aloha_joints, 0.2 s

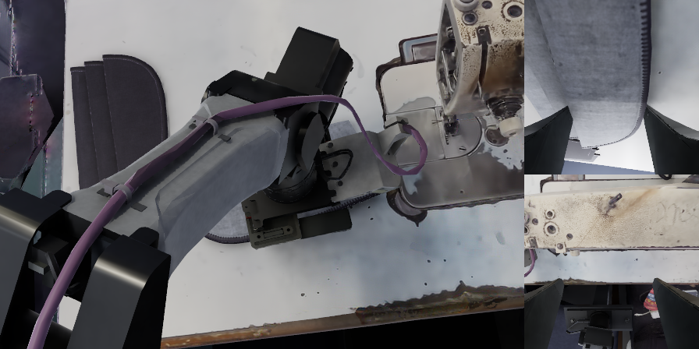R joints -12 86 111 -86 -6 -9, 280 -234 310, 49 0 -87, -1 -100 -1, 87. L joints -30 97 55 -44 -4 54, 253 90 18, 9 2 -100, -99 -10 -9, 68. Camera 9 2 727, 36 11 -92, -9 -98 -15
[-0.532, 1.694, 0.962, -0.775, -0.066, 0.947, 0.78, -0.202, 1.495, 1.939, -1.509, -0.098, -0.155, 1.00]

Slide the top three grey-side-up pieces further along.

[-0.541, 1.688, 0.964, -0.783, -0.067, 0.931, 0.93, -0.202, 1.495, 1.939, -1.509, -0.098, -0.155, 1.00]
